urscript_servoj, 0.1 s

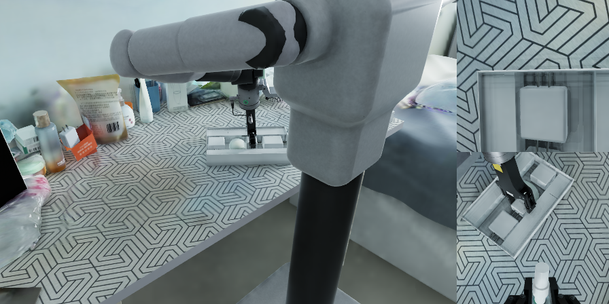R joints 82 85 -85 -100 36 14 76, 360 -280 234, 4 56 -83, 100 -6 0, 16. L joints -74 13 109 -99 -9 43 -40, 330 -99 38, 17 -27 -95, -73 60 -31, 48. Camera -370 643 613, 63 -58 -52, -68 -74 0
servoj([1.4261, 1.4816, -1.4779, -1.7461, 0.6311, 0.2406, 1.3288]) # right
rq_move(195) # right
servoj([-1.2996, 0.2268, 1.9020, -1.7205, -0.1531, 0.7455, -0.6912]) # left
rq_move(80) # left

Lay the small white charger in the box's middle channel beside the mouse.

rq_move(251) # right
servoj([-1.3093, 0.2271, 1.8953, -1.7277, -0.1577, 0.7479, -0.7005]) # left
rq_move(82) # left
